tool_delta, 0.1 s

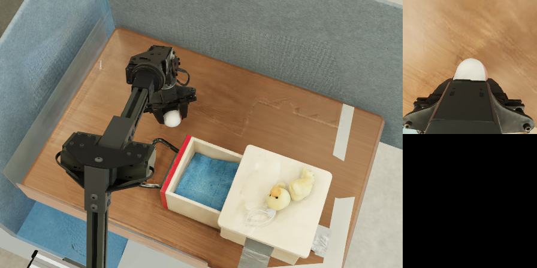R -55 817 443, 4 98 -17, 96 1 27, 32. Camera 871, 0 90 44, 100 0 0

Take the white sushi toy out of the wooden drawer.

R502499515501499499468
